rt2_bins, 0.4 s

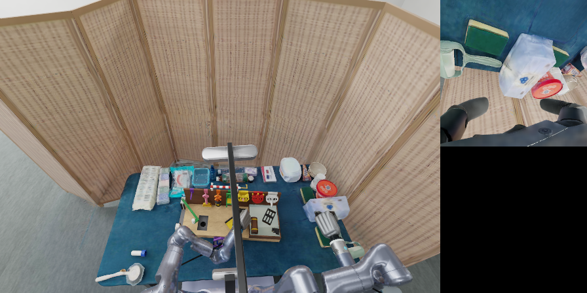R 310 -492 252, 41 -40 -82, 87 45 21, 61, tips -15 88 131, -23 143 135, -28 81 85, -45 82 78, -63 85 73. L 422 -80 78, 43 29 -86, 56 -83 0, 32, tips -4 91 122, 14 123 147, 16 84 79, 34 90 74, 51 88 66. Camera -105 22 1252, 69 -2 -73, -5 -100 -2

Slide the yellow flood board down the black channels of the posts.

0 128 128 128 128 128 128 90 128 128 128 128 128 128 128 128 128 128 128 128 128 128 128 130 130 121 129 128 127 181 128 128 128 128 128 128 128 128 128 128 128 128 128 128 128
